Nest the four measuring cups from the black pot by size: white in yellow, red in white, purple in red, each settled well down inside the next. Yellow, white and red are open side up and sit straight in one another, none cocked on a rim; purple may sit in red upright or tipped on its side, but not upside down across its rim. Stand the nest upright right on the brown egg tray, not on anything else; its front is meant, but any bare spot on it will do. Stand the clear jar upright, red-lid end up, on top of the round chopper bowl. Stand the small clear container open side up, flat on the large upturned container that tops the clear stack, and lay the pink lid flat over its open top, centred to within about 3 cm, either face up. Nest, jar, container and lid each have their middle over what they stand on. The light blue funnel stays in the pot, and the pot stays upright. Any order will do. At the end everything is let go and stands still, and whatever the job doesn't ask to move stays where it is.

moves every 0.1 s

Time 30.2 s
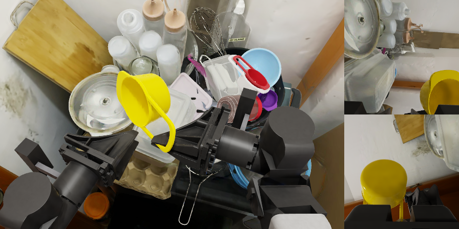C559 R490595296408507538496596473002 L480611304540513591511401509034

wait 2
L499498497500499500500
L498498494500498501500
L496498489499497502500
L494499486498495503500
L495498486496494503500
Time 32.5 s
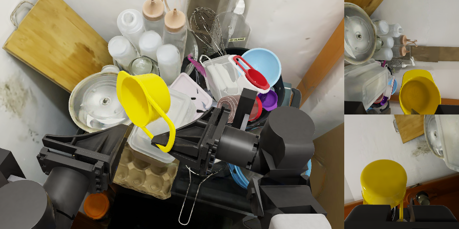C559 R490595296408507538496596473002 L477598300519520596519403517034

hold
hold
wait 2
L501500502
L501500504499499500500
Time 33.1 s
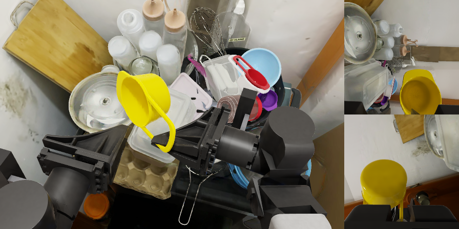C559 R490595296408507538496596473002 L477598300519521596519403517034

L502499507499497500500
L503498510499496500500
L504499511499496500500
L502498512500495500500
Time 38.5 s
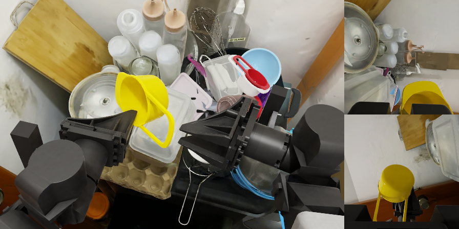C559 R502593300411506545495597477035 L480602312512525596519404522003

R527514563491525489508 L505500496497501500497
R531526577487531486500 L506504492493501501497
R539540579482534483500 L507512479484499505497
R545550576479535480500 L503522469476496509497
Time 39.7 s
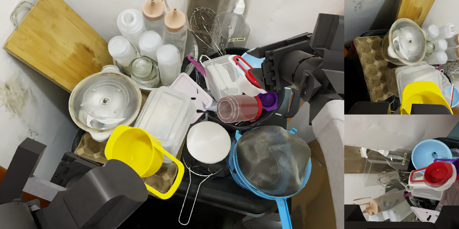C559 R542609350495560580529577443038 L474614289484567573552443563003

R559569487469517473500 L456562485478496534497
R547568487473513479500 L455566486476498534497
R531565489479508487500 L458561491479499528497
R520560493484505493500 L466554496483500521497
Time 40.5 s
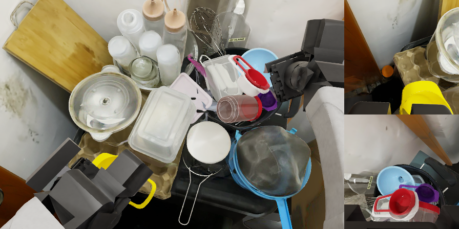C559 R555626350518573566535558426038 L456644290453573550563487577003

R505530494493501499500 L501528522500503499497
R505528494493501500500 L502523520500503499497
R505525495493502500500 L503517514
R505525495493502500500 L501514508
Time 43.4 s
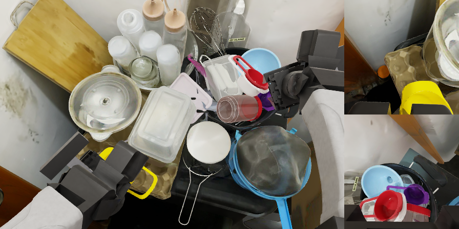C559 R557634349519577560535552422038 L456652296456573552565486575003

R500497501
R500498501
R500498501
R500498501
L498502502501500502497
R500498501 L497504504503501503497
L497504505503501504497
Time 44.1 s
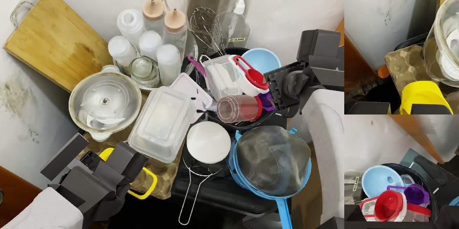C559 R557634349519577561535552422038 L456653296455573552565486575003

R500498501 L496504508504501505497
L496502511506501505497
L497503510505501505497
L496504509505502506497
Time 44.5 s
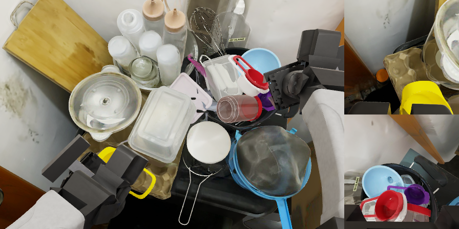C559 R557633349519577561535552422038 L455654297454570555566485574003

L496504510505502507497
L497504509505502506497
L497505509505502506497
L498505510505502506497
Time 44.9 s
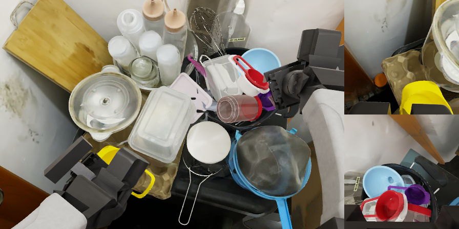C559 R557633349519577561535553422038 L454656299452566558567485572003

L498504509504501506497
L499505508503501505497
L499506507503501504497
L498506505502501504497
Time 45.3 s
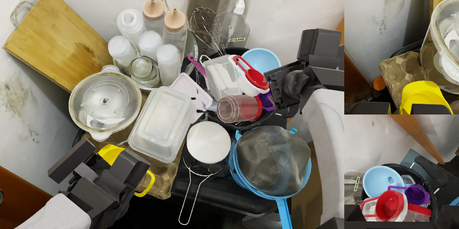C559 R557633349519577561535553422038 L454658300451563561568484571003

L498507504502501504497
L499508503501500503497
L499509502500500503497
L500500500500500500497
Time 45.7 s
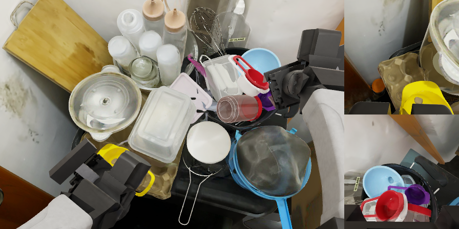C559 R557633349519577561535553422038 L454658301451561562569484571003

L500500500
hold
hold
hold
L501501499499500500515
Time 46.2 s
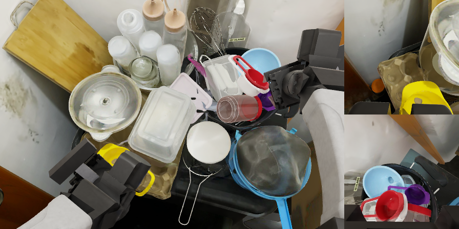C559 R557633349519577561535553422038 L454658301451561562569483571003

L501501499499500500515
L500501499499500500514
hold
hold
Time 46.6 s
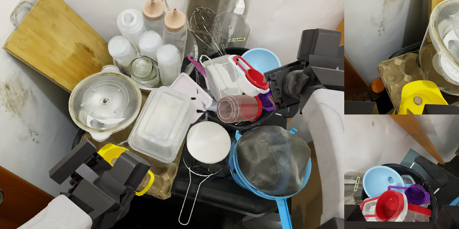C559 R557633349519577561535553422038 L454658301451561562569483571019

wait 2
R502505503 L503497496
R504510507 L506493492
R506517512500500501500 L510487487
R508523516 L512482487
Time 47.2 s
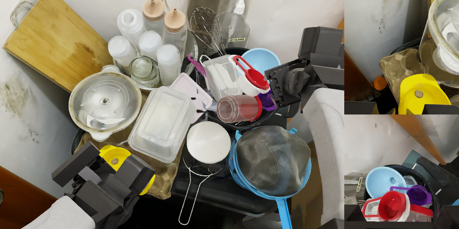C559 R557632350520576562535554424038 L456658298452563561570485570018

R509531517500500502500 L510480488
R508535513 L503484492503497501500
R506536510497499502500 L498487495503497501500
R505533510497499501500 L497488497503497502500
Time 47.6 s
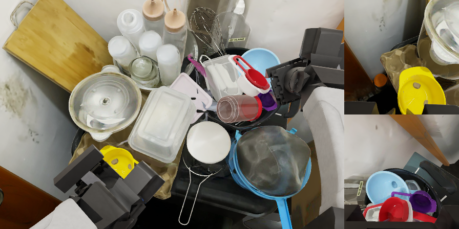C559 R559635353519575564534556424038 L459655295453564561570485570018

R504532511497499501500 L499488499503498501500
R505531511497500501500 L501488500503498501500
R505528510 L501489501504498501500
R505527509 L500490502504499501500
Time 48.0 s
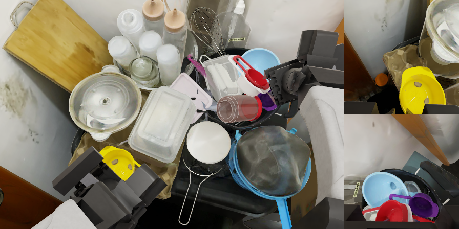C559 R559638355518575563535555424038 L459654293452564560569486571018

R505527509 L500491503504499501500
R505526508 L499491505504499501500
R504525507 L500491505504499501500
R504524505 L500491506504499500500
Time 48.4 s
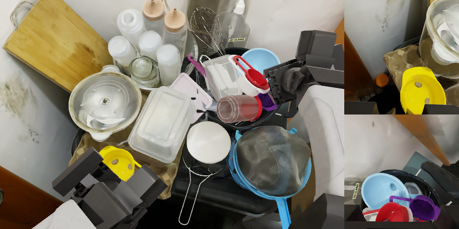C559 R559639356518575563535555424038 L459653293451563560569486571018

R504522504 L500492505504499500500
R504522504 L500495503
R504522504 L500497502
R503520503
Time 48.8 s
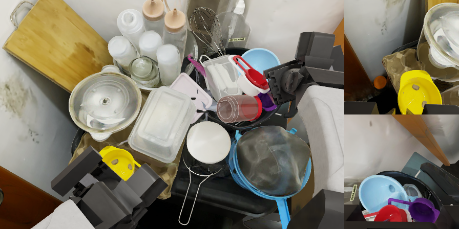C559 R560642357518576562534555424038 L459652294451561562569484571018

R501515501
R500506500
hold
hold
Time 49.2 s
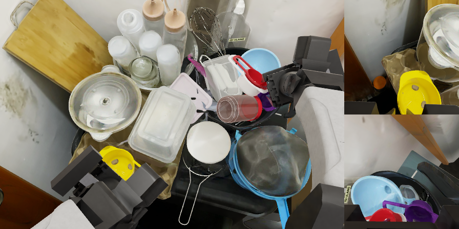C559 R561645358518577562534554423038 L459651294451561562569484571018

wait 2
R499500498
R500500498
R500500498
R500500498
R499500498
hold
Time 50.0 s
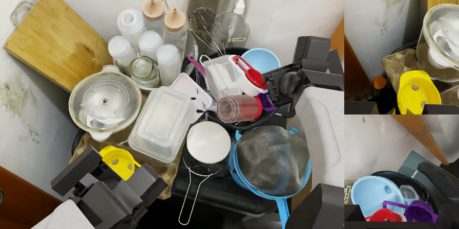C559 R561645358518577562534554423038 L459651294451561562569484571018

hold
R500498499
R500497499
R500498499
R500498499
R500498499
R500497500
R500497500
R500497500
R500497500500500500462
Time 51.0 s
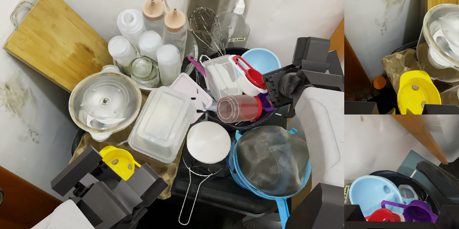C559 R560645357518577561534554423031 L459651294451561562569484571018

R500497500500500500462
R500497500500500500476
R500499500500500500486
R500498500500500500486
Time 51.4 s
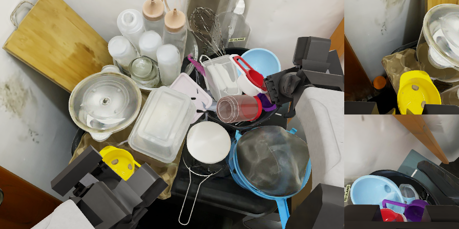C559 R560645357517577562534554423015 L459651294451561562569484571018

R500498500500500500486
hold
hold
hold
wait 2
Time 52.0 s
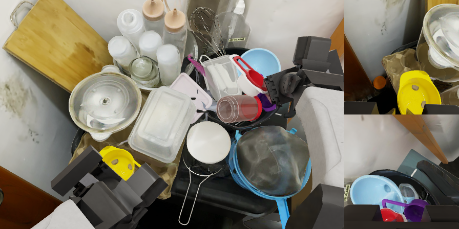C559 R560645357517577561534554423015 L459651294451561562569484571018

hold
hold
R501497502 L498493499497503499500
R501494502502500500490 L497486498494505499500
R501487503504500502490 L492467495490512497500
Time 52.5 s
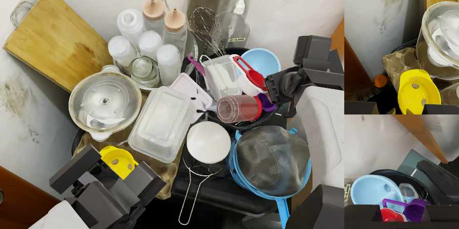C559 R560644357517577561534553423015 L459649294454564561571485569018

R501480503506499503490 L487451493487518496500
R502468502507499503490 L481441485488525498500
R501456500509499504490 L479440477488531501500
R497444497511499501490 L477444465490536506500
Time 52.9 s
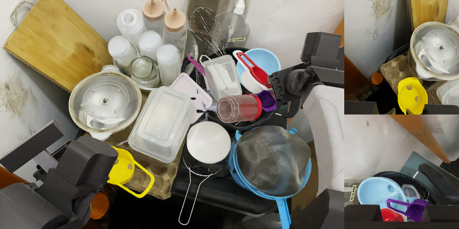C559 R561639356516576563533556424015 L453628292470569566580481556018

R493438494513500499490 L475447458492539509500
R477442493513498497490 L476450451497540513500
R463453493511496495490 L477453448501540515500
R443470494509493493490 L482464450503537517500
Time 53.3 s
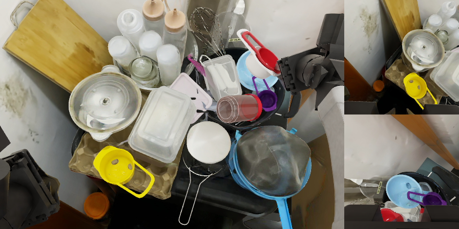C559 R557619353518566573537564433015 L444608279489563577595485527018

R426481496508490491490 L486472454503532518500
R421486491508489490490 L494486465501526516500
R425482489509490489490 L497495475500520513500
R435476484512491489490 L499502485498513509500
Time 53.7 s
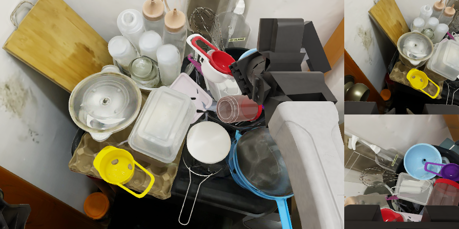C559 R530615347512562577552563442015 L441600269497558582600496506018

R441472483514493489490 L500502491498509506500
R443472478515493490490 L501501495499506503500
R443474476514493491490 L500501497499504502500
R445478472514493492490 L499501498
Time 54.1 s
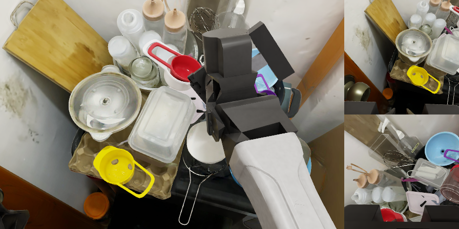C559 R510606337508552585564563456015 L441601268500559581600499501018

R448480469514493493490
R453483465514494494490
R456482464514494495490
R461487464513494496490
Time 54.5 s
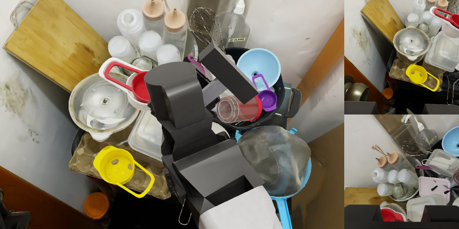C559 R493601323501543590572562470015 L442601267502559580600500498018

R465493465513494496490
R470508468511495495490
R471520471509494494490
R474536476507494493490
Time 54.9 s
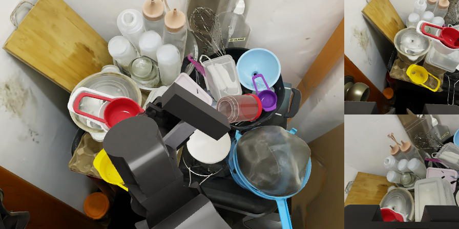C559 R483605310495536593579559482015 L441601267501559581600500499018

R476546480505493493490
R481553480505493493490
R484554479505493493490
R486547485506494495490
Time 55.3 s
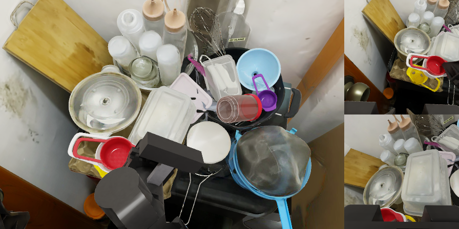C559 R478625301491539592587549488015 L441601267501559581600500499018

R486538493507495498490
R485528506508497501490
R484530513507499502490
R485530513505499502490
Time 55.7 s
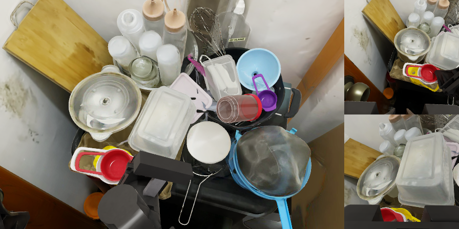C559 R476636301488536593588547493015 L441601267501559581600500499018

R487527510504500502490
R489519507504500503490
R491513505503500503490
R494509502503500502490
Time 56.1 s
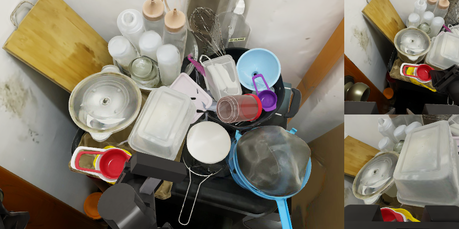C559 R473640304488534593588548494015 L441601267501559581600500499018

R496509500
R497510499
R497512498
R498513498
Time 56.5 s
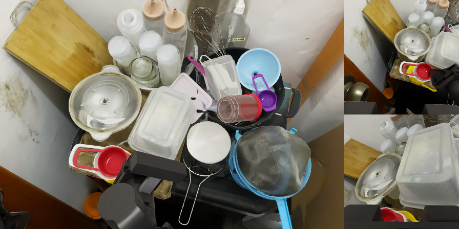C559 R473639304488532594587549495015 L441601267501559581600500499018

R498514497
R498512497
R499506498
hold
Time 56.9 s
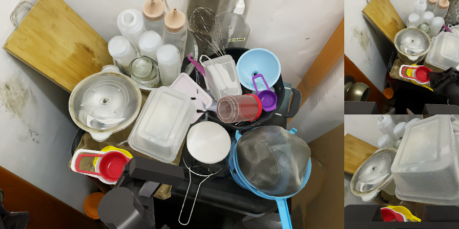C559 R473643303488534593588548494014 L441601267501559581600500499018

R499496501
R500498501
hold
hold
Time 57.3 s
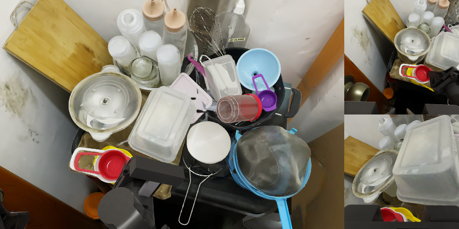C559 R472642304488532594587549495014 L441601267501559581600500499018

hold
R500504503498499500490
R499508506496498500490
R499514509495497500490
R497516510494496500490
R498513512495497500490
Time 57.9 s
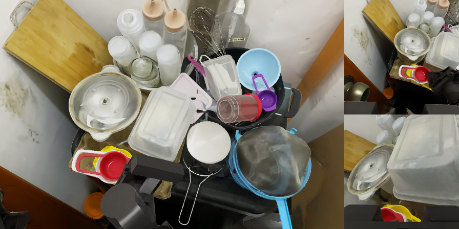C559 R472646305486536592587548495015 L441601267501559581600500499018

R497508509497497500490
R498509506497497500490
R498506506
R498505507
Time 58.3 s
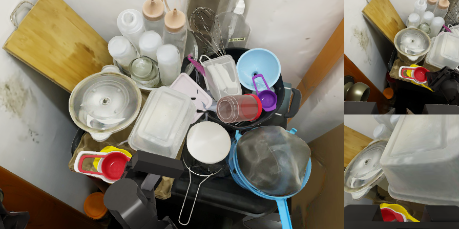C559 R472650306485539591588547495014 L441601267501559581600500499018

R499506507
R498505506
R499503506
R499502505
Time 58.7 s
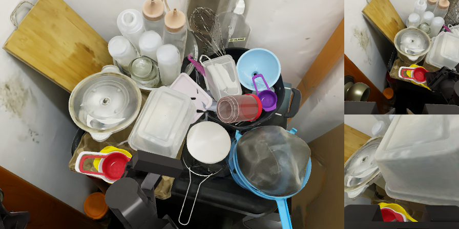C559 R472652306484539591588548495014 L441601267501559581600500499018

R500501505
R501500504500500501514
R501500504500500501514
R501500503500500501513
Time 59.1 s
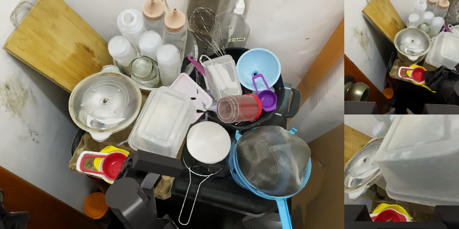C559 R471652307484538591587548495029 L441601267501559581600500499018

R501501503
R502503502
R501503501
R500503500
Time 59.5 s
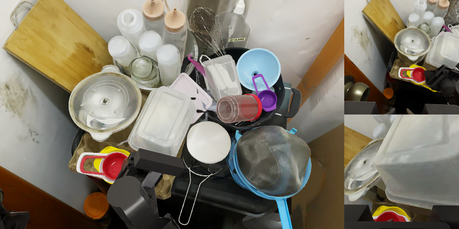C559 R472652308484537591587549496027 L441601267501559581600500499018

R500503500
R500503500
R500503500
R500502499
R500502499
R500502499
R500502499
R500502499
R500502499
R500502499
R500502499
R501502499
R501502499
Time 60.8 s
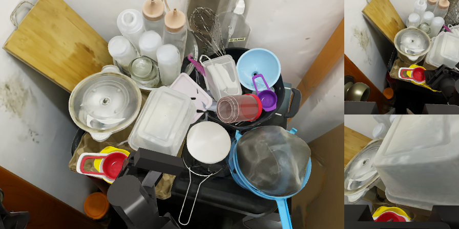C559 R472652308484538591587549495027 L441601267501559581600500499018

R501502499
R501502499
R501502499
R501502499
R501502499
R501502499
R501502499
R501502499
R501502499
R501502499
hold
R501502499
hold
R502500495
R503499490
R506495480
R510491471
R515474472502499499495
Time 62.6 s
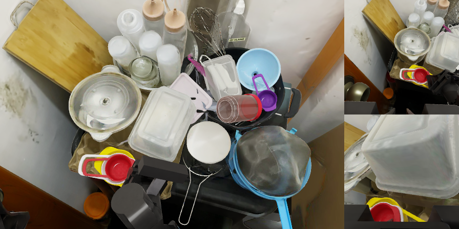C559 R475654302484542589589545494026 L441601267501559581600500499018

R516455478506499500495
R526439486508499499500
R534432489509498496500
R540435489507497493500
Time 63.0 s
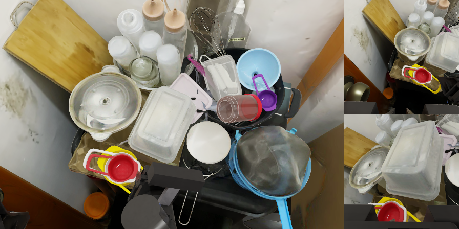C559 R483639296484538591590544498021 L441601267501559581600500499018

R544443489506497490500
R539453496503495486500
R534455504501493483500
R529458520499492480500
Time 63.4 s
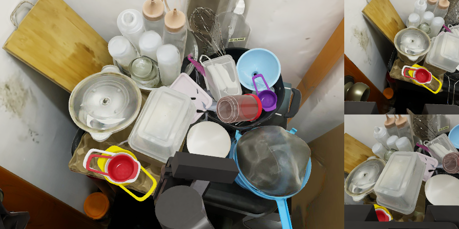C559 R497626297487541590595531500021 L441601267501559581600500499018

R526461529498491478500
R525470540496489476500
R527481546493487474500
R532488548491486475500
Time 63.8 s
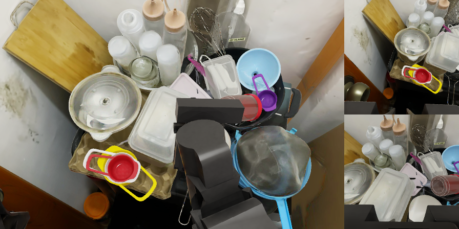C559 R507620311492551586600508505021 L441601267501559581600500499018

R535488549492485476500
R540489547493484478500
R543489546493483480500
R548493544493482481500
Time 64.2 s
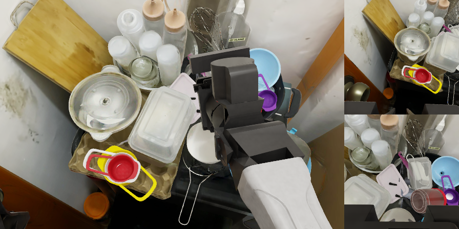C559 R522621328494563577598488517021 L441601267501559581600500499018

R551497542493482482500
R555501537493481484500
R557504534493481486500
R560507530494481488500
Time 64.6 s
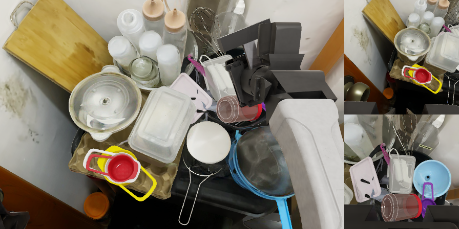C559 R542625341494573568592478532021 L441601267501559581600500499018

R562509527495480489500
R562514520496480490500
R561516516497480492500
R544520513499483494500
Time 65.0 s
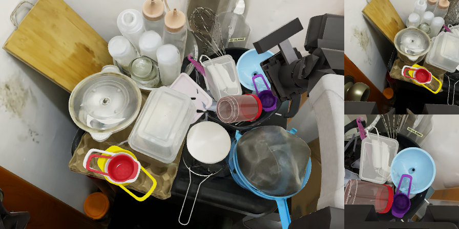C559 R565634347490579561585475547021 L441601267501559581600500499018

R528521515501486495500
R508518515503490496500
R496512520506492497500
R493502521508495497500
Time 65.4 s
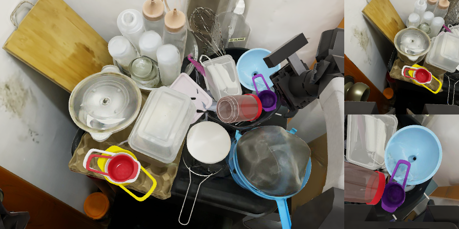C559 R571644347486582555581478554021 L441601267501559581600500499018

R494497522509497497500
R496493522509498497500
R497491520509498497500
R498491518508498497500
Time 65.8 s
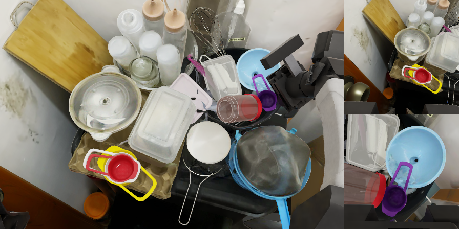C559 R570645348485582555580477555021 L441601267501559581600500499018

R498490518508498497500
R498490517508498497500
R498490517508498497500
R499490516508499498500
